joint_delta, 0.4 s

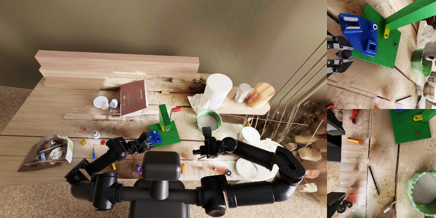R joints 19 -106 -11 -140 -156 34 -61, 279 -262 217, 17 1 -98, 8 -100 0, 107. L joints -11 48 -34 -131 42 59 -7, 373 85 78, 39 -59 -71, -83 -56 1, 20. Camera -110 -7 1276, 56 0 -83, 4 -100 2

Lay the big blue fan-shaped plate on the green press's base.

L486458466512450509478486
